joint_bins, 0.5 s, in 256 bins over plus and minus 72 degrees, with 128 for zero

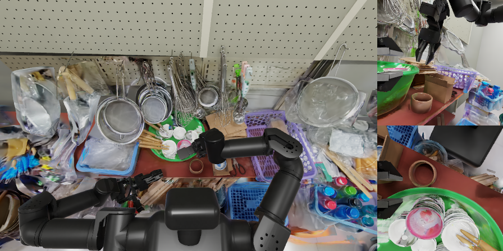R joints -104 -32 105 -126 -30 60 50, 392 -40 190, 12 10 -99, 87 46 16, 30. L joints -14 92 -65 -128 -39 -13 38, 270 155 188, 48 -88 -3, -16 -5 -99, 27. Camera 7 10 1172, 49 0 -87, 2 -100 1

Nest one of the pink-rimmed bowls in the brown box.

130 141 131 145 133 114 132 52 128 128 128 128 128 128 128 61
